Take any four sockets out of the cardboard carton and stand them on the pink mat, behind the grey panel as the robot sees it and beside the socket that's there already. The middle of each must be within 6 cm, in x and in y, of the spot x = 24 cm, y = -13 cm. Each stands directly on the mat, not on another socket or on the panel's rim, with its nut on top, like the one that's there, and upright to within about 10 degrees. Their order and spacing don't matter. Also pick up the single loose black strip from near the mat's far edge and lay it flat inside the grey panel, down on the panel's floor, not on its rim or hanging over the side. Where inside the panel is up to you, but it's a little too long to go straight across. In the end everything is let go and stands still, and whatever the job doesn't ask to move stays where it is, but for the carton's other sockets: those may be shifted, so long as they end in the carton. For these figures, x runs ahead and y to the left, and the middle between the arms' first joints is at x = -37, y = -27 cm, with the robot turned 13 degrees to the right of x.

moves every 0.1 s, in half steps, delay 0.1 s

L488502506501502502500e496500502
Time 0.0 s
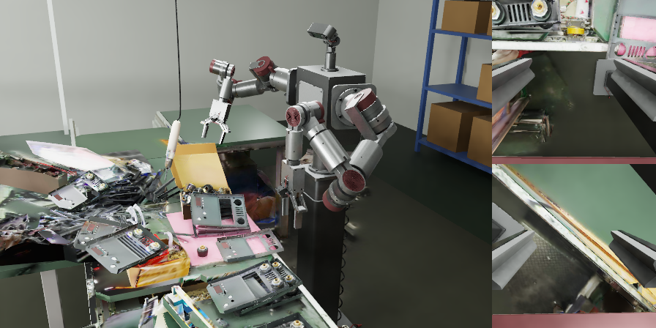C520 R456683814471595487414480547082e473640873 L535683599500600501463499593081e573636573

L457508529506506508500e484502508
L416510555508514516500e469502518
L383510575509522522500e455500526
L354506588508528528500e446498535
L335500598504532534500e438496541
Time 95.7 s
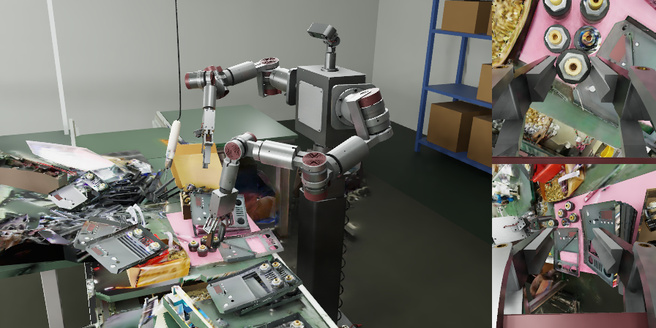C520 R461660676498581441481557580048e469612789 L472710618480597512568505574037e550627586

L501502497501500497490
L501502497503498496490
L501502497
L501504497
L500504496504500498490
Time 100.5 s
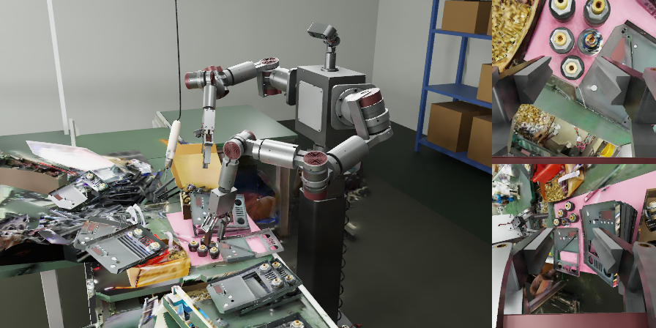C520 R461660676498581441481557580048e469612789 L471707617479597515567503574048e550627585

done
